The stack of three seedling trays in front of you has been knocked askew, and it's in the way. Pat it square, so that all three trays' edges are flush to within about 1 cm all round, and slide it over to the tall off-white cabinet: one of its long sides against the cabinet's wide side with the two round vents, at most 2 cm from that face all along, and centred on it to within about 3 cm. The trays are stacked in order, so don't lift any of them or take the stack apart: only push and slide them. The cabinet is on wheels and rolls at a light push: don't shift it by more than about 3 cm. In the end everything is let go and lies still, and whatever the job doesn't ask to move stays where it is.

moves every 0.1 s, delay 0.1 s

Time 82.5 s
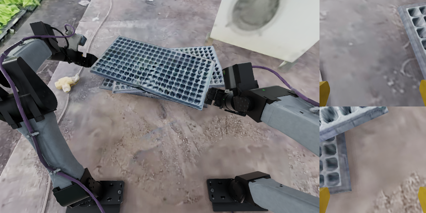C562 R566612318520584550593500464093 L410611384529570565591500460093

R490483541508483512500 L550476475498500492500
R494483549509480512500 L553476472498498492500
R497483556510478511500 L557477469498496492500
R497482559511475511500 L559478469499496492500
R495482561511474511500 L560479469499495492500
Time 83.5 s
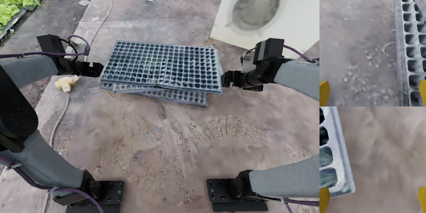C562 R588613345509586550599498487092 L420611365509571570599501486092

R472491533504475516500 L554479480503500491500
R468492525503477516500 L551478483503501491500
R466494520501478517500 L548478485504502492500
R466496520500479517500 L548479485504502492500
R465498516499480517500 L546479486504503492500
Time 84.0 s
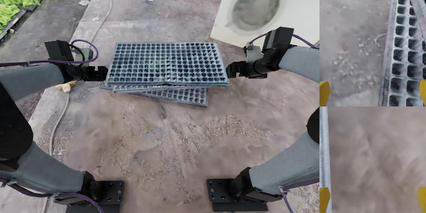C562 R594612357502584554600497500092 L425611358503571570600499497092

R463499511499481517500 L544479489505504493500
R462498508499483517500 L541479491505505493500
R462498506498484517500 L540478492505505493500
R462498505498484517500 L540478493505505493500
R462498505498484517500 L539478493505505493500
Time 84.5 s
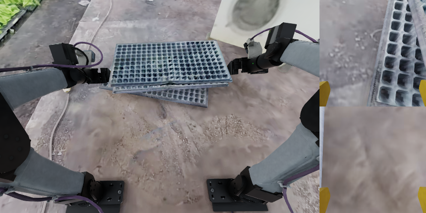C562 R597612362499584554600498506092 L428611356500571570600499501092

R461500503498485517500 L538478493505505493500
R461500502498485517500 L537478494506506494500
R460499500498486517500 L535478496506506494500
R459499499497487517500 L534478497506507494500
R459499498497488517500 L534478498506507494500
